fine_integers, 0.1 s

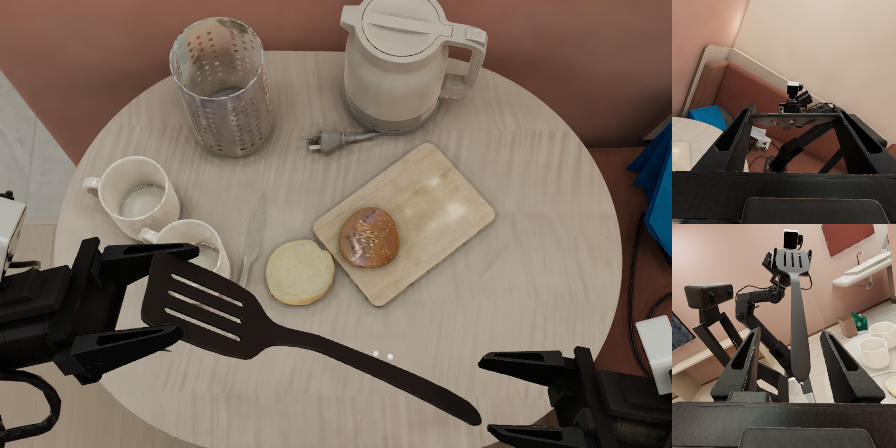R 150 -121 403, 12 97 22, 88 0 -47, 57. L 207 124 491, 17 -96 23, -87 -3 50, 74. Camera 73 9 1004, 34 0 -94, 1 -100 0
15006,-12116,40263,-12636,-6476,-9995,5653,20692,12411,49121,12805,-5896,10129,7445

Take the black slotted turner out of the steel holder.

14831,-12008,40365,-12585,-6439,-9857,5544,19987,12220,49588,12515,-5978,10092,3406
